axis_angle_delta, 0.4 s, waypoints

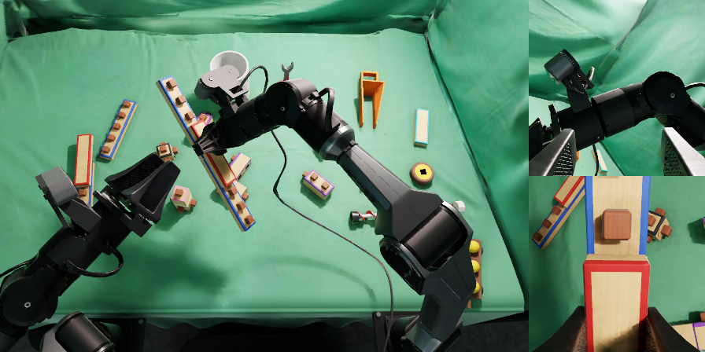R 336 88 212, 10 64 -76, 67 -61 -43, 31. L 214 129 370, 77 -64 7, -52 -56 64, 49. Camera 0 0 851, 38 -2 -92, -2 -100 1

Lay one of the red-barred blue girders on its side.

right position: 1.5 -0.2 1.7; rotation: 0.73 0.27 -0.63 6.4; gripper: 0.0
left position: 2.7 -1.2 -12.4; rotation: 0.18 0.94 0.30 22.0; gripper: 4.8
